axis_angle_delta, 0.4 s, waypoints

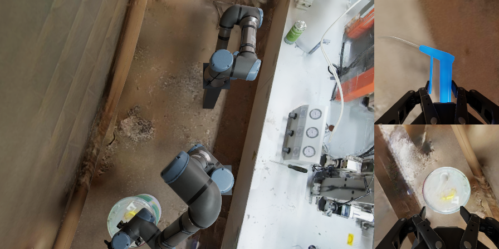R -444 -574 32, -5 -7 -100, -78 63 0, 88. L 176 561 -561, 0 0 -100, 84 -54 0, 59. Camera -165 -284 1435, 0 20 -98, 100 2 0

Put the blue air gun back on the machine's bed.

right position: 0.0 0.0 0.0; rotation: -0.76 -0.37 0.54 0.1
left position: 0.0 0.2 0.8; rotation: 0.93 -0.36 0.02 0.2; gripper: 1.9
